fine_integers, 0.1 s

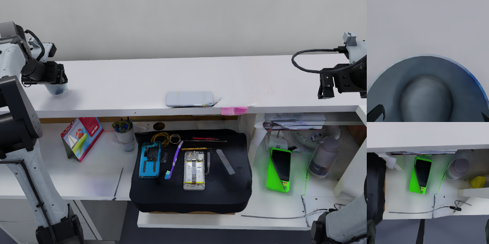R 272 -356 485, 50 -2 -87, -1 -100 1, 98. L 471 475 405, 65 1 -76, -1 -100 -1, 73. Camera -253 -3 872, 74 5 -67, 4 -100 -3
27183,-35642,48495,30210,-38,8057,9820,47087,47519,40501,-29343,203,-10931,7265

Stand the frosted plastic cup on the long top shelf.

27191,-35641,48519,30206,-43,8073,9820,47096,47621,38649,-29704,-86,-10463,6802
